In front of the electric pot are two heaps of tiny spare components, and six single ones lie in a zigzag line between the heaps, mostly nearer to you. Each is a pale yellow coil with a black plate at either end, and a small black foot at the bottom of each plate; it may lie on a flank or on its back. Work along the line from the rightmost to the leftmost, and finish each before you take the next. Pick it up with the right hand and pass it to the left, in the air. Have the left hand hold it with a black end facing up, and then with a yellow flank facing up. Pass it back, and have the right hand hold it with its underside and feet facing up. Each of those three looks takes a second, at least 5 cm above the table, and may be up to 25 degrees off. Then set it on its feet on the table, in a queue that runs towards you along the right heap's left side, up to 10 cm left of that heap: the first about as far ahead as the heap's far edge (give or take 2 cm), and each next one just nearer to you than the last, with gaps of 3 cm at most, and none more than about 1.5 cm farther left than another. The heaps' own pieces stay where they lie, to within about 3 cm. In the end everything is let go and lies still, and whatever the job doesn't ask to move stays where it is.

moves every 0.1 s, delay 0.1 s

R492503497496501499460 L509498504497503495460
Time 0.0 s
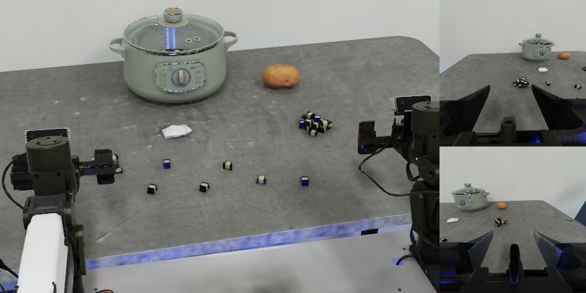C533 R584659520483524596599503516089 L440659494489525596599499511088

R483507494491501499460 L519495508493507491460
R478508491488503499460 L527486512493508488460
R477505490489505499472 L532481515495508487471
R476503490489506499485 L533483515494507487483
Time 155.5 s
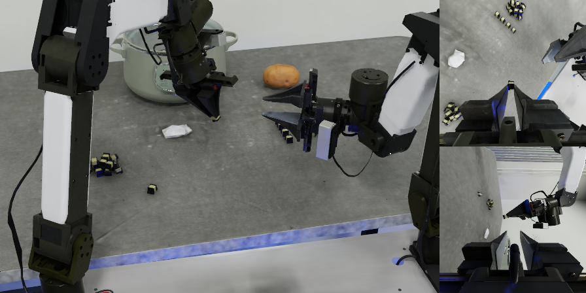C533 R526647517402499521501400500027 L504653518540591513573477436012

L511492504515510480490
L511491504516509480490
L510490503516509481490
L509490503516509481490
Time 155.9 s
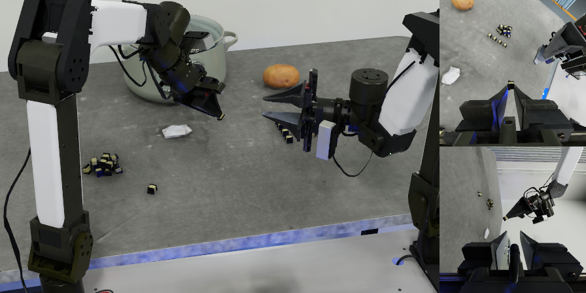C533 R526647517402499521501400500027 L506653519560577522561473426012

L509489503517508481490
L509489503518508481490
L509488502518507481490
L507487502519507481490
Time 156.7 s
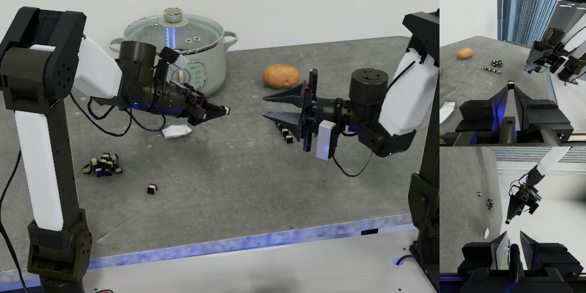C533 R526647517402499521501400500027 L509651520587533536543486411012

L505488499519504483490
L504487499520503483490
L503487498520502483490
L502487497514502489490
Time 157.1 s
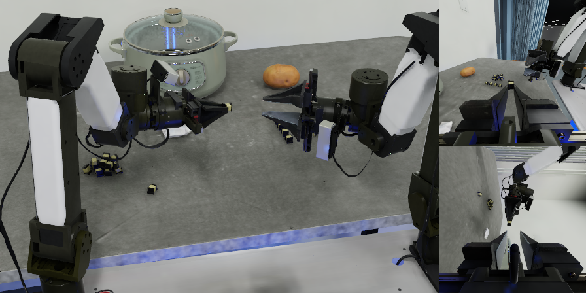C533 R526647517402499521501400500027 L510649521592505540540498408012

L501489495507502495490
L501493495503502498490
L501498496
L501499496
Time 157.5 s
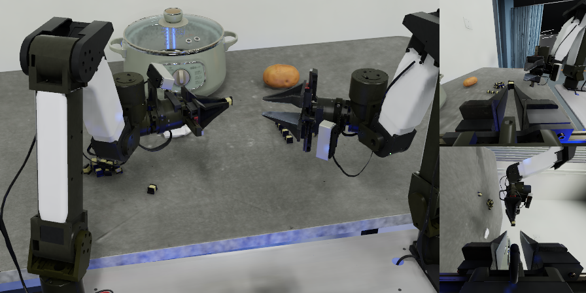C533 R526647517402499521501400500027 L510647521592500540540501408012

L501500496
L500499496
L500499498
R492500501
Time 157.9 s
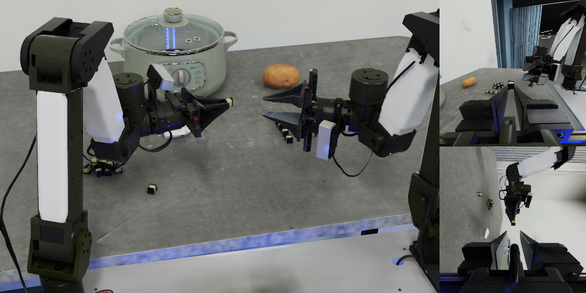C533 R526647517402499521501400500027 L510647520592500538538501408012

R486500503
R488499503
R490499503
R489499503
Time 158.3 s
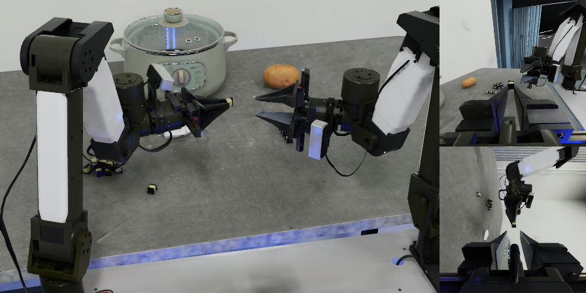C533 R522647517402499522501400500027 L510647520592500538538501408012

R489499503
R491499502
R494499502
R494499502
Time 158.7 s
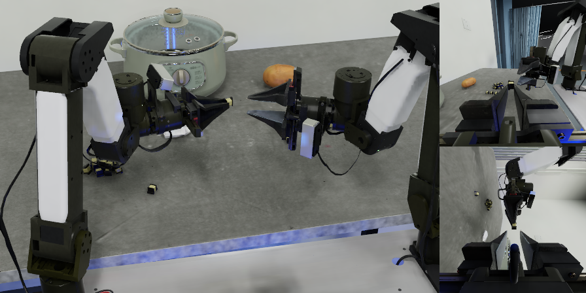C533 R518647518402500522500400500027 L510647520592500538538501408012

R493499502
R492499502
R493499502
R496499501
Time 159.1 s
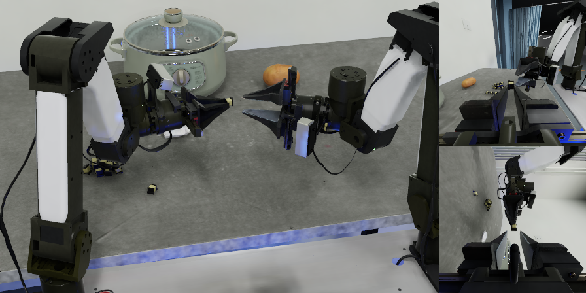C533 R516647519402500522500400500027 L510647520592500538538501408012

R498499500
hold
hold
R495499501
R492498501
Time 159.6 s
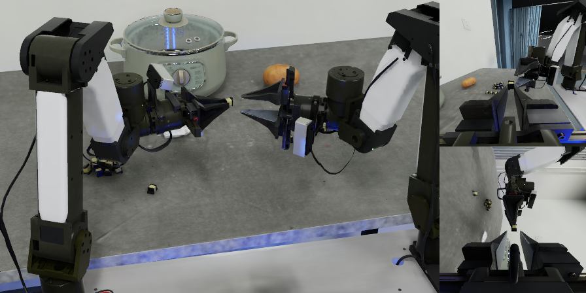C533 R515647519402500522500400500027 L510647520592500538538501408012

R495499501
R495499501
R493499502
R493499502
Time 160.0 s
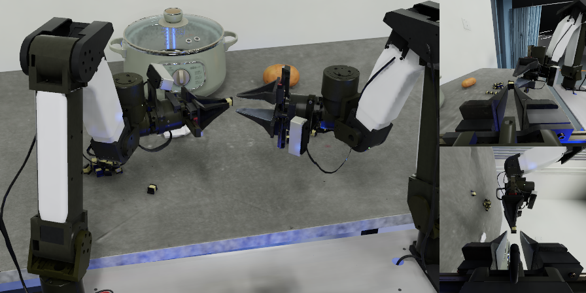C533 R513646519402499522501400500027 L510647520592500538538501408012

R494499502
R494500501
R496500501501500500473
R498500501502500500473
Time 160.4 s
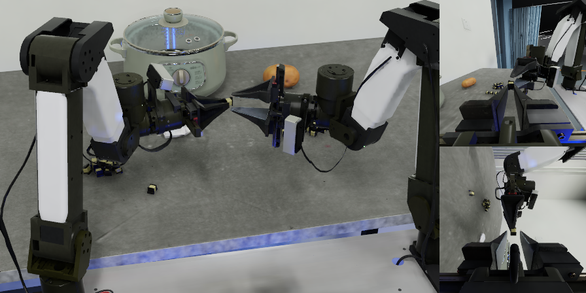C533 R511646520402500522500400500014 L510647520592500538538501408012

R499499500502500500487
R500499500501500500489
R500499500501500500489
R499499500501500500489
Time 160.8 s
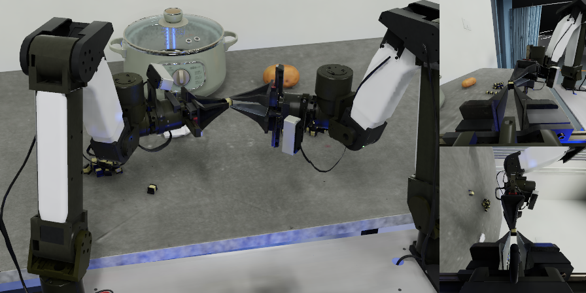C533 R511646520402500522500400499012 L510647520592500538538501408012

hold
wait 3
L500500500500500500515
L500501500500500500515
L500501500500500500512
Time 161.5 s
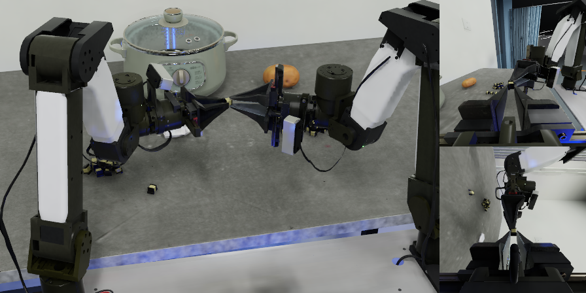C533 R511646520402499522500400499012 L510647520592500538538501408024

hold
hold
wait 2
L496501498
L493500497
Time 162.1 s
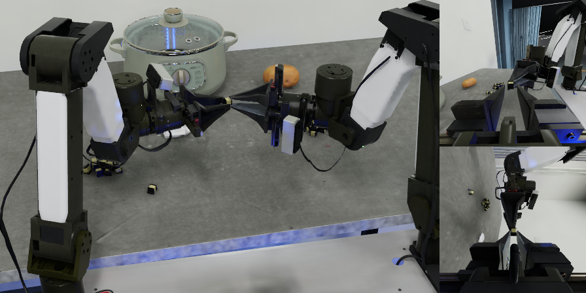C533 R511646520402499522500400499013 L509647520592500538538501408026

L486500494
L481499491
R501492502506501502490 L479499490
R502484504512503503490 L481498490
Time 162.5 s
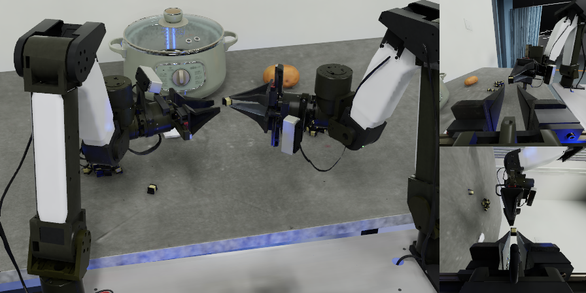C533 R511646520402499522501400498012 L503647518592500539539501408026

R502475506517504504490 L485498493
R502470508518504504490 L489499494
R502470509518504504490 L494500496
R502472509518505503490 L498499498
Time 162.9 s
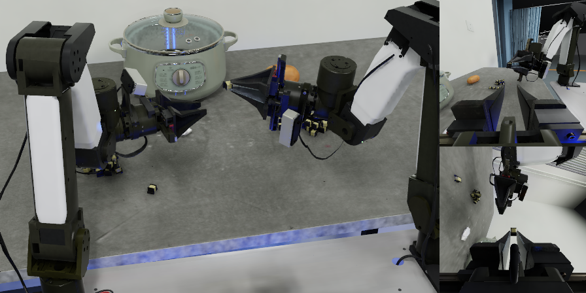C533 R511635522404489524505403477013 L499647516592500538538501408026

R503474508518506503490
R503475508518506503490
R503478508517507503490
R502480507516507502490
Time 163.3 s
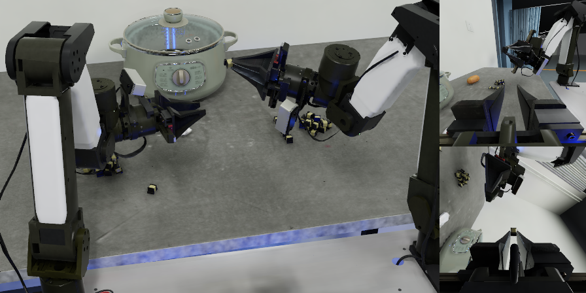C533 R512627525406480527507410456013 L499647516592499538538501408026

R502486505512505502490
R501488504511505502490
R501489503510505502490
R501489503510505502490
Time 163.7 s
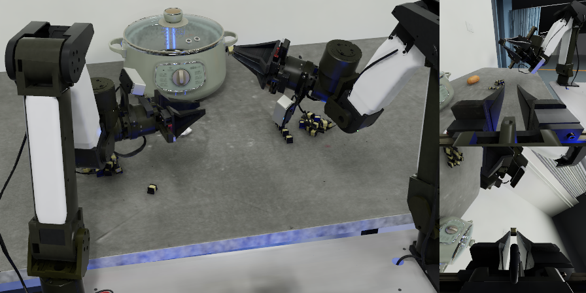C533 R513622526408474530505417444013 L499647516592499538538501408026

R501492503508504501490
R501492503509504501490
R501491503510505501490
R501490503512506502490
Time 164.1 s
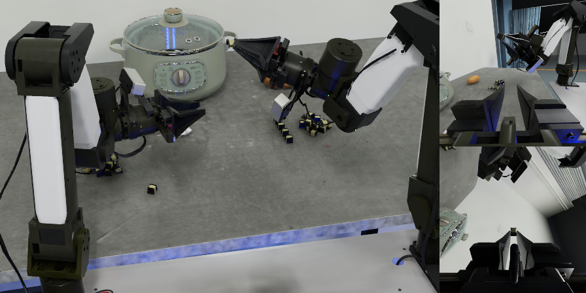C533 R513619527410470531504423436013 L499647516592499538538501408026

R501493503508504501490
R501497502525510494490
R501498501544517486490
R501498501555522482490
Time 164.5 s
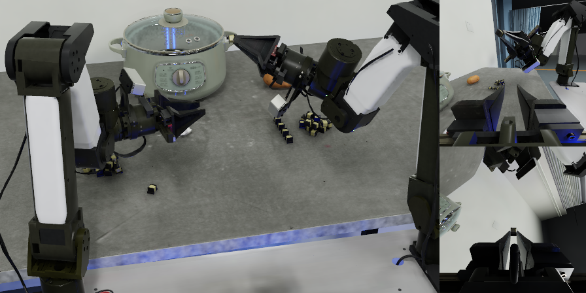C533 R513618527411467531491446417013 L499647516592499538538501408026

R501498501558523481490
R500499501538515488490
R500498500518507494490
R501498500506502498490
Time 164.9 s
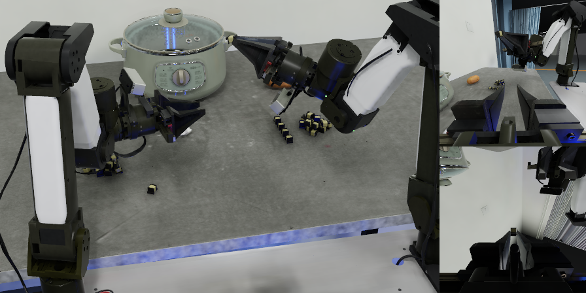C533 R513618527411467532469493405013 L499647516592499538538501408026

R501498501503501500490
hold
hold
hold
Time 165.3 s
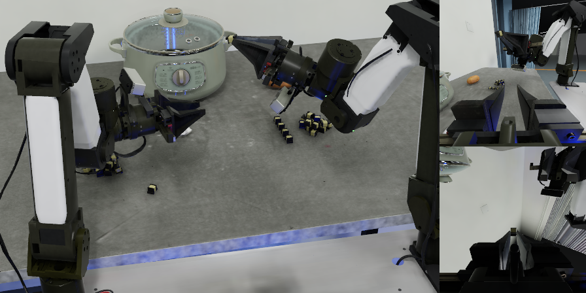C533 R513618527411467532468495405013 L499647516592499538538501408026

hold
hold
hold
hold
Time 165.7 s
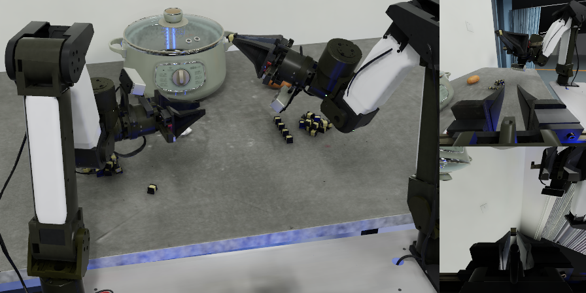C533 R513618527411466531468495405013 L499647516592499538538501408026

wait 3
R499500500479492507490
R499500500458484514490
R500501500445479518490
R500501500442478520490
R499501499441478520490
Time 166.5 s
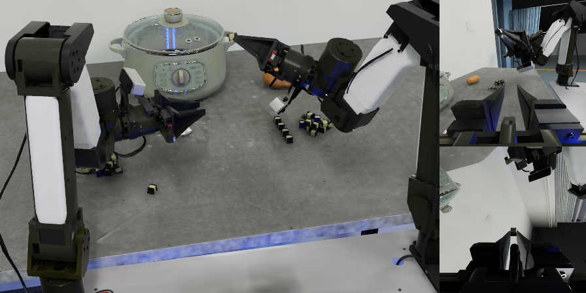C533 R513617528411466531495440420012 L499647516592499538538501408026

R499501499440478520490
R500502501439478520490
R500504501439477520490
R500504501439477520490
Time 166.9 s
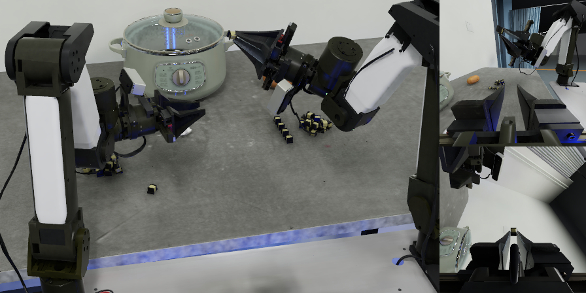C533 R513617527411465531530406482013 L499647516592499538538501408026

R500503500439477520490
R499503500439477520490
R499503500439477520490
R504513503453489511490
